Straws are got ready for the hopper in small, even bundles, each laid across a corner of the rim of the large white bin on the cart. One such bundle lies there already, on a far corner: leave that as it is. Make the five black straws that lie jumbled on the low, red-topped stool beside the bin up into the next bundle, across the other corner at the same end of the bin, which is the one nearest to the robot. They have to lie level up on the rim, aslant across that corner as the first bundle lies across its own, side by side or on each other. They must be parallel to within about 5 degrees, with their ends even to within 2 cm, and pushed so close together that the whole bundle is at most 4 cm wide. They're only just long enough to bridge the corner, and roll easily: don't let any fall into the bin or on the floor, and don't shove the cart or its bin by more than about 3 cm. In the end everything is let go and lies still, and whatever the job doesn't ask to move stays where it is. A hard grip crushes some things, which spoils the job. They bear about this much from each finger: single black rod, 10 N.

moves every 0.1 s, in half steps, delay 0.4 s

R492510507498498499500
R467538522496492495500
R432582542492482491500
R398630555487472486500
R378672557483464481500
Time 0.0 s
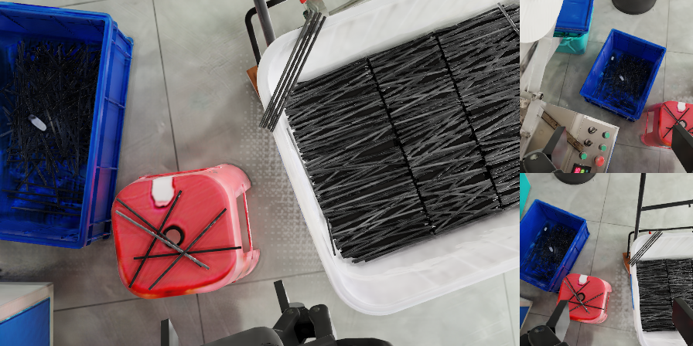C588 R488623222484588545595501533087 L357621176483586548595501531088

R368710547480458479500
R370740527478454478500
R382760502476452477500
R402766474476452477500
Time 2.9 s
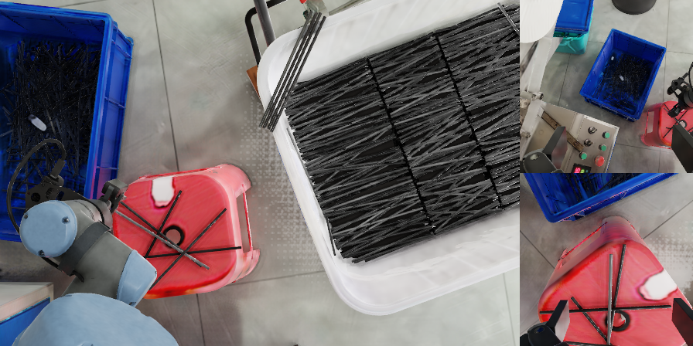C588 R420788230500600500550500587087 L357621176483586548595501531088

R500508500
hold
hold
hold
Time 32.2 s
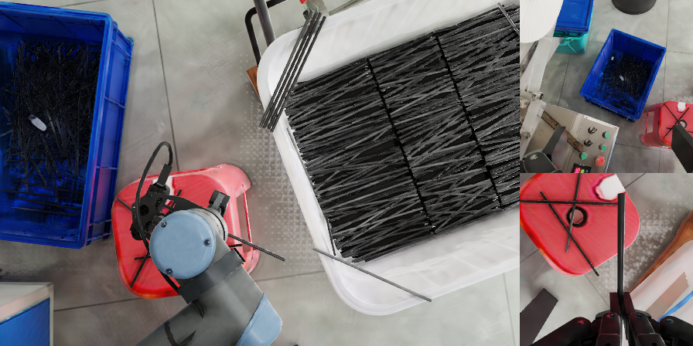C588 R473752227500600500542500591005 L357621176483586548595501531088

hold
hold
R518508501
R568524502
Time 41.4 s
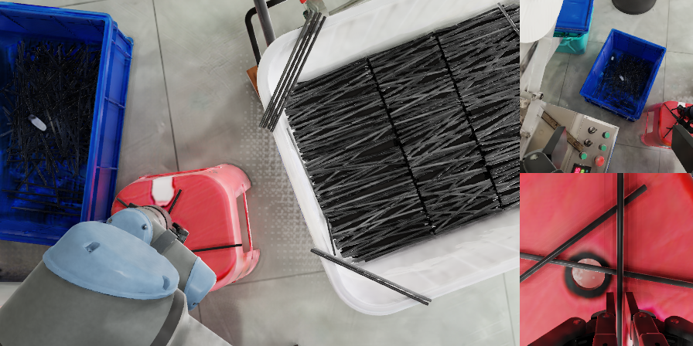C588 R441815227500600500411500545011 L357621176483586548595501531088

R497506501
R500506500
R501504498
hold
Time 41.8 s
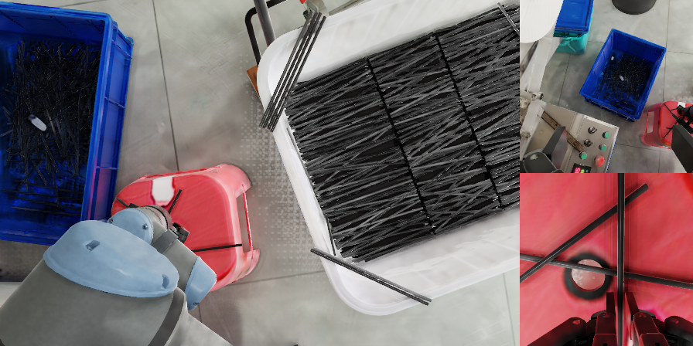C588 R441816227500600500411500545011 L357621176483586548595501531088

hold
hold
hold
R499500502500522500500
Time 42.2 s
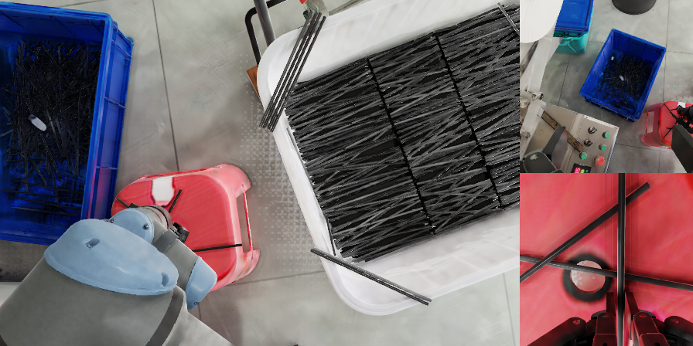C588 R441816227500600500411500545011 L357621176483586548595501531088

R499500502500542500500
R500500500500558500500
R500500500500558500500
R500500500500558500500
R500500500500556500500
R498500499500556500500
R498500499500558500500
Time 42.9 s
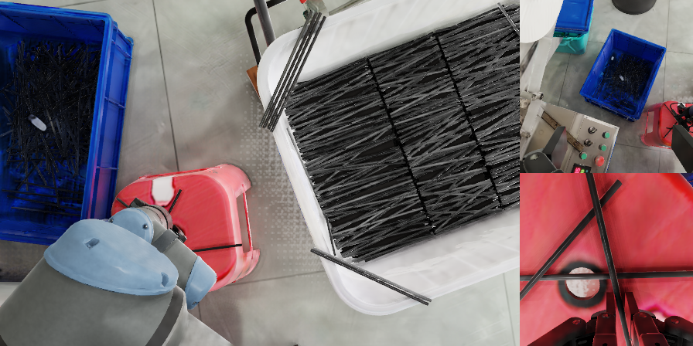C588 R441816227500600500425500566011 L357621176483586548595501531088

R498500499500558500500
R500500500500558500500
R500500500500556500500
R500500500500556500500
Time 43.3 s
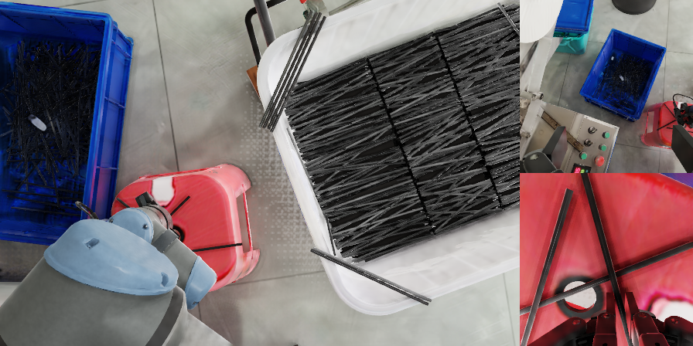C588 R441816227500600500454500589011 L357621176483586548595501531088

R500500500500556500500
R499500502500558500500
R499500502500558500500
R500500500500558500500
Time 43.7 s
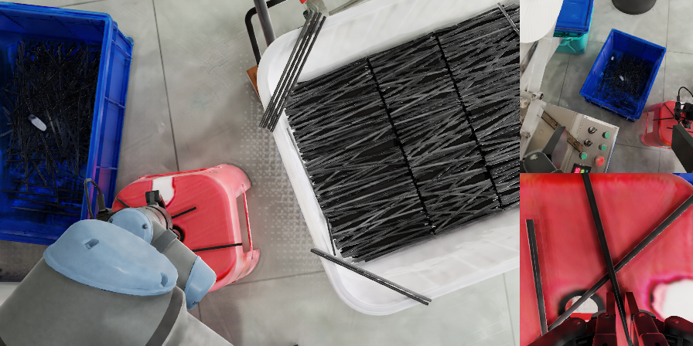C588 R441816227500600500489500599011 L357621176483586548595501531088

R500500500500558500500
R500500500500558500500
R500500500500556500500
R502500501500556500500
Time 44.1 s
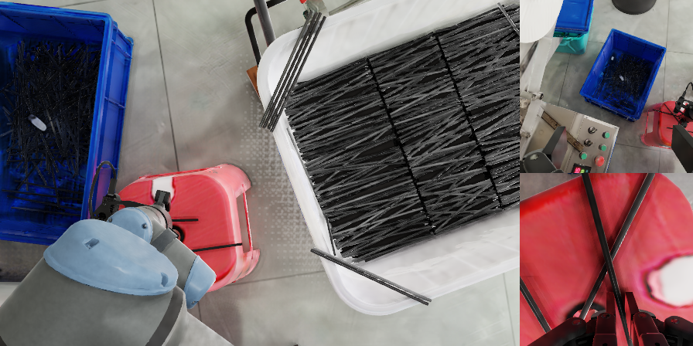C588 R441816227500600500526500597011 L357621176483586548595501531088

R502500501500500500500
R502500501500444500500
R500500500500438500500
R500500500500474500500
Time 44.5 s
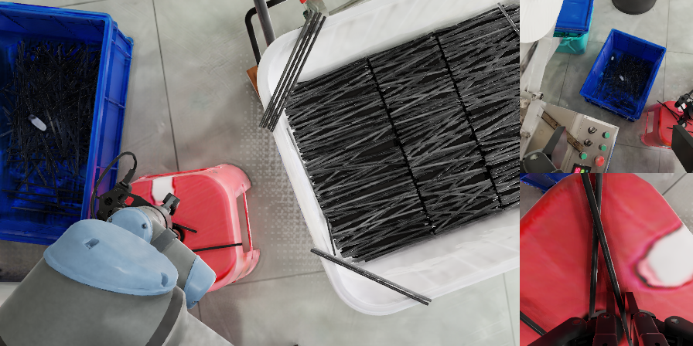C588 R441816227500600500559500581011 L357621176483586548595501531088

hold
hold
R500500500500500500494
R500500500500500500494
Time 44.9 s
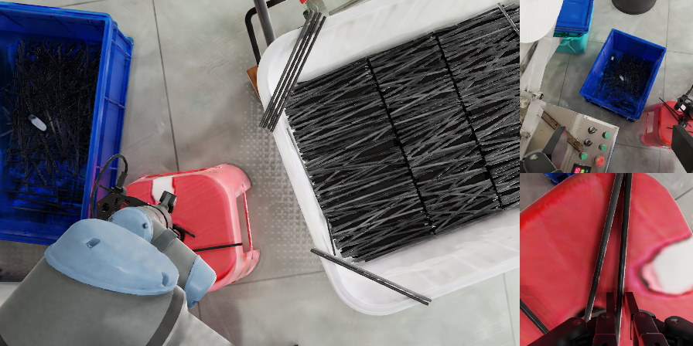C588 R441816227500600500541500591011 L357621176483586548595501531088

R500500500500500500494
hold
R500488500
R500476500
R500472500
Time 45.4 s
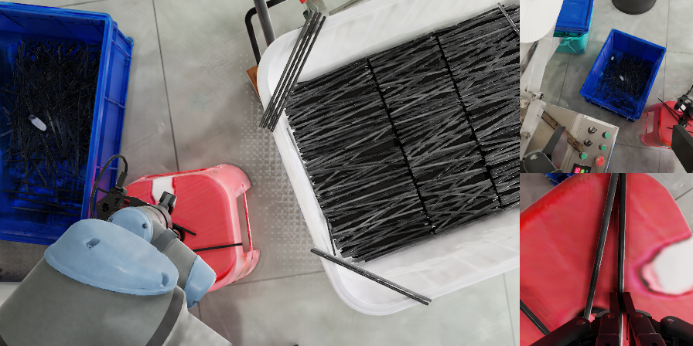C588 R441816227500600500541500591005 L357621176483586548595501531088

R499484502
R500494500
hold
hold
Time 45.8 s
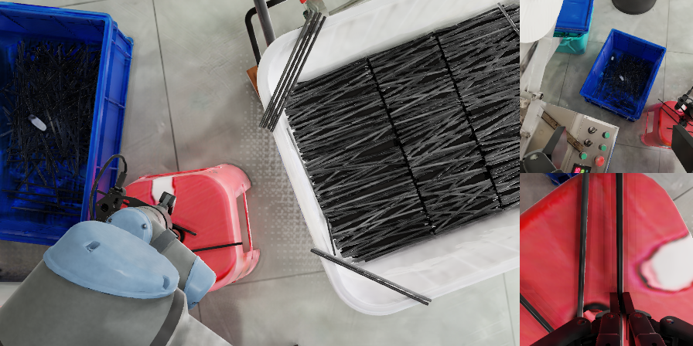C588 R441814227500600500541500591005 L357621176483586548595501531088

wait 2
R501488503
R509458508
R524418514
R543378518
R559350513
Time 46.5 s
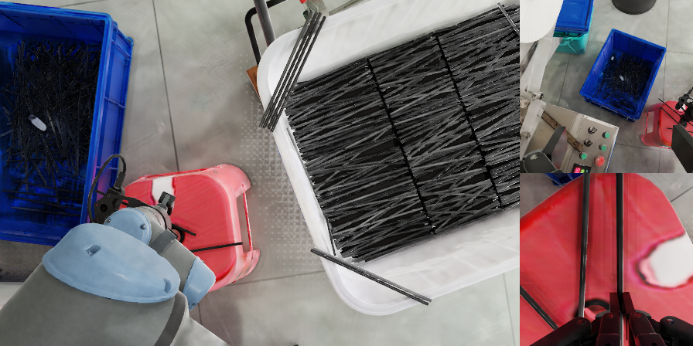C588 R441813227500600500541500591005 L357621176483586548595501531088

R579334503
R594330489
R604338474
R607354462
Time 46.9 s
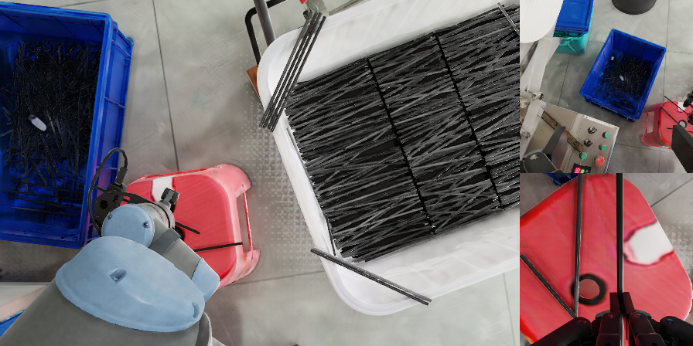C588 R446797229500600500541500591005 L357621176483586548595501531088

R605376454
R592402451
R572432458
R545460473
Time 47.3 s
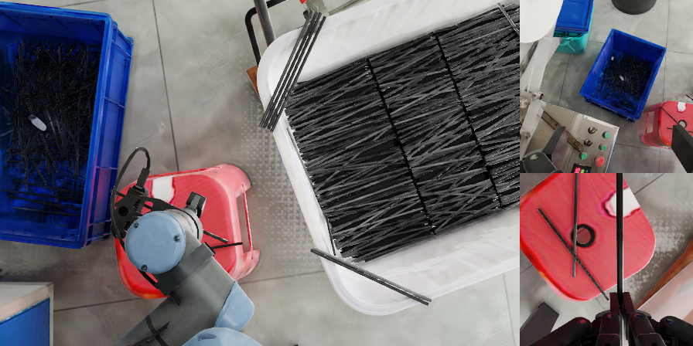C588 R463766226500600500541500591005 L357621176483586548595501531088

R521484487
R505496496
hold
hold
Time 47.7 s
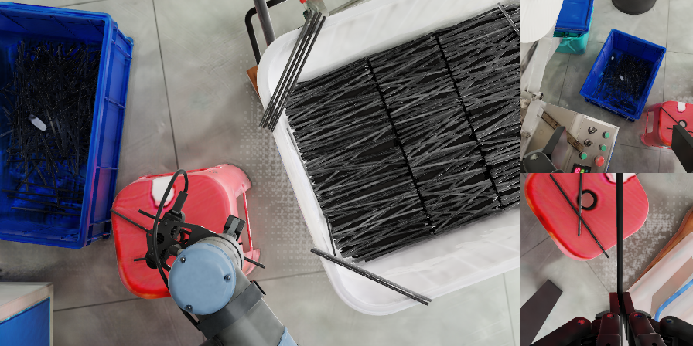C588 R479749218500600500541500591005 L357621176483586548595501531088

hold
R513504501
R545514505
R592528509
R635540505
R667548494
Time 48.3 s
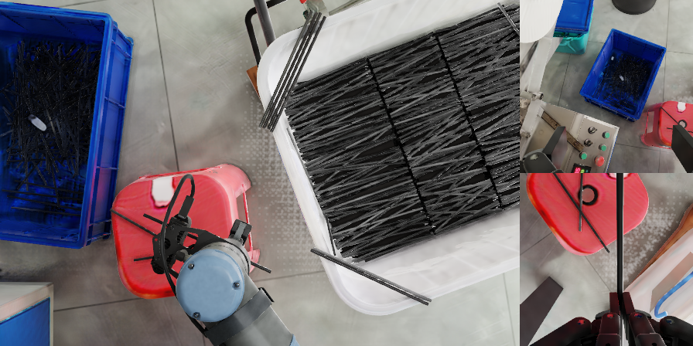C588 R480748217500600500541500591005 L357621176483586548595501531088

R687552475
R691552455
R682550435
R662544422
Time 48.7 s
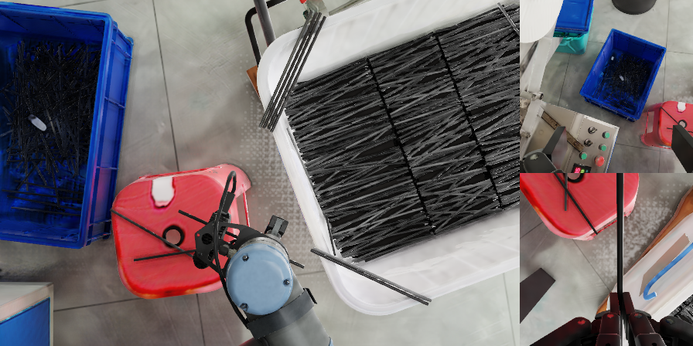C588 R498753218500600500541500591005 L357621176483586548595501531088

R633538419
R600528430
R561518454
R526508478
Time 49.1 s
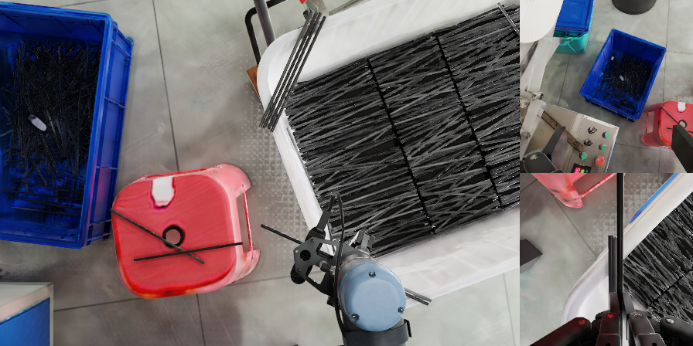C588 R532762210500600500541500591005 L357621176483586548595501531088

R507502492
hold
hold
hold
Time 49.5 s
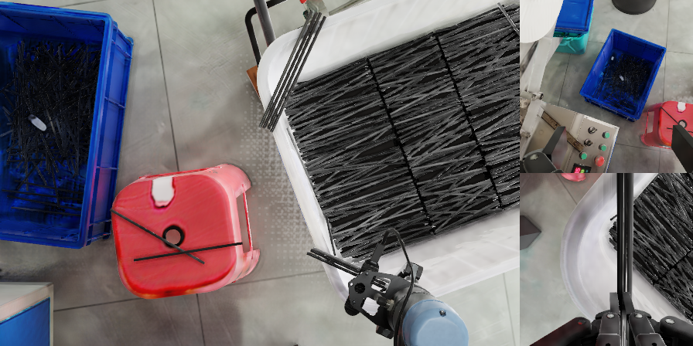C588 R548767199500600500541500591005 L357621176483586548595501531088

hold
R500502500
R500504500
R500506500
R500506500
R499506502
R499506502
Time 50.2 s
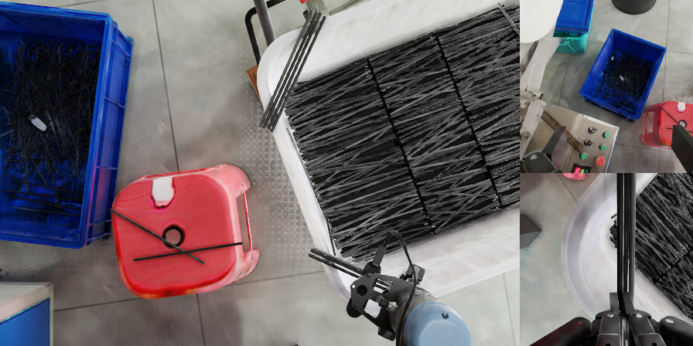C588 R549767198500600500541500591005 L357621176483586548595501531088

R501506503
R501506503
R501506503
R499506502
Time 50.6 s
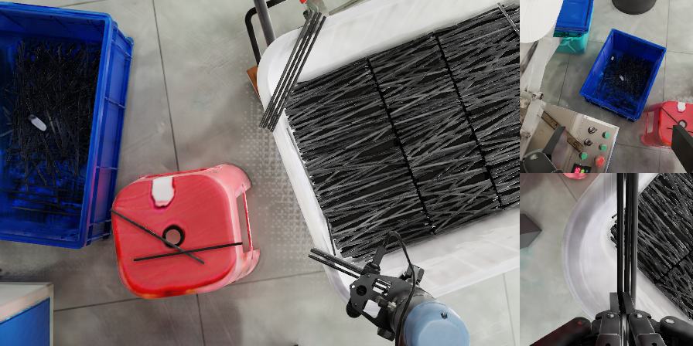C588 R549768198500600500541500591005 L357621176483586548595501531088

hold
hold
hold
hold
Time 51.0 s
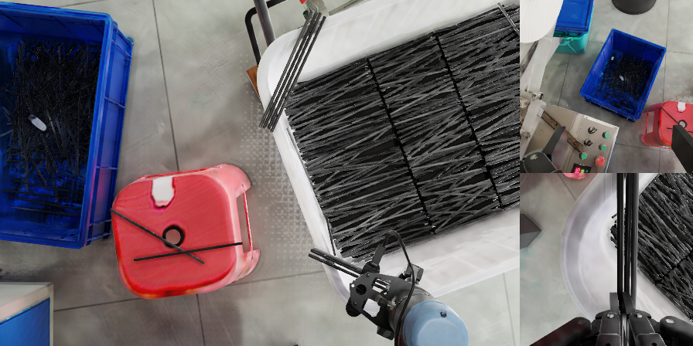C588 R549769198500600500541500591005 L357621176483586548595501531088

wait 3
R500500500500500500514
R500500500500500500506
R500488500500500500506
R500476500500500500495
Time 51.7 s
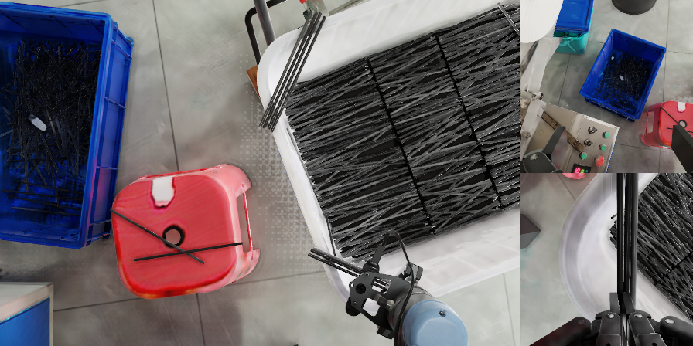C588 R549769199500600500541500591005 L357621176483586548595501531088

R500470500
R501482498
R501492498
hold
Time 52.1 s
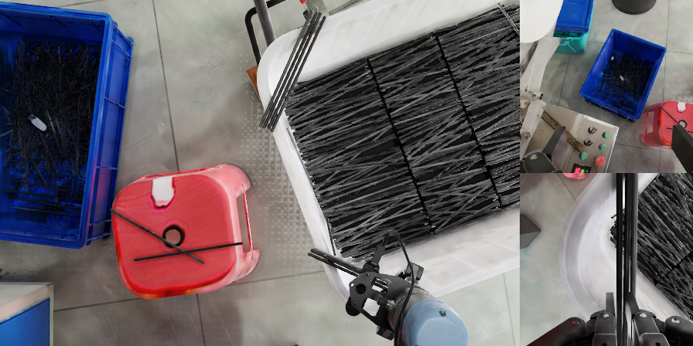C588 R549768199500600500541500591011 L357621176483586548595501531088

hold
hold
hold
R494498506
